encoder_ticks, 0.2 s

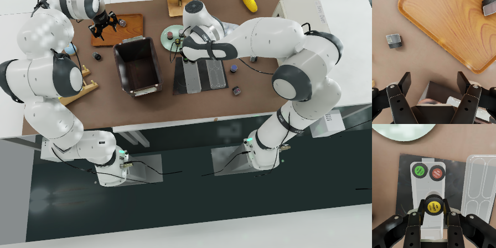R joints 28 2 8 -125 -2 128 38, 427 -83 103, 2 0 -100, 3 -100 0, 34. L joints -7 9 -4 -108 1 118 -44, 592 340 143, -2 0 -100, 58 -81 -1, 77. Camera -209 7 1086, 28 -2 -96, -10 -99 -1
2372,2069,2144,621,2022,3504,2483,34,1964,2152,1997,814,2059,3390,1549,77

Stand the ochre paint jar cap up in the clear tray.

2378,2137,2147,653,2016,3523,2496,0,1984,2140,2015,768,2055,3436,1565,77
